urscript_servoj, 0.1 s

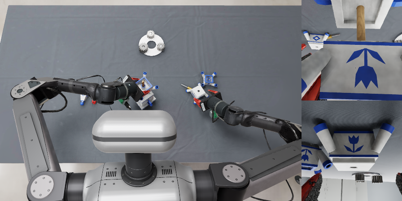R joints 5 109 -47 108 44 60, 397 -294 72, 60 32 -73, -47 88 0, 77. L joints -27 152 -49 49 66 124, 406 -8 190, 41 -54 -74, 80 60 1, 61. Camera 30 -19 1142, 31 -2 -95, -3 -100 1
servoj([0.0792, 1.9018, -0.8213, 1.8876, 0.7692, 1.0414]) # right
rq_move(54) # right
servoj([-0.4745, 2.6610, -0.8575, 0.8582, 1.1579, 2.1564]) # left
rq_move(96) # left

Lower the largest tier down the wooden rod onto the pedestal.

rq_move(51) # right
servoj([-0.4373, 2.6638, -0.8694, 0.8851, 1.1572, 2.1670]) # left
rq_move(204) # left
